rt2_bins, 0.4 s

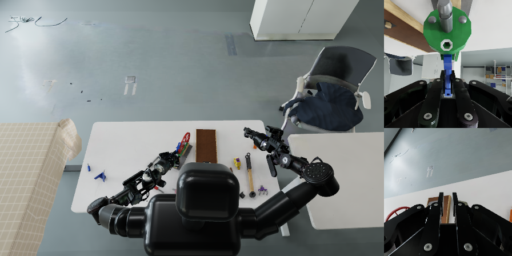R 497 -296 281, 80 33 -50, 10 -90 -43, 17. L 418 92 144, 79 -44 -43, 46 89 -7, 10. Camera -134 13 1267, 54 -1 -84, 1 -100 2

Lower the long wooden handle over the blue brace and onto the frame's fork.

0 128 128 128 128 128 128 209 129 126 125 140 121 137 255
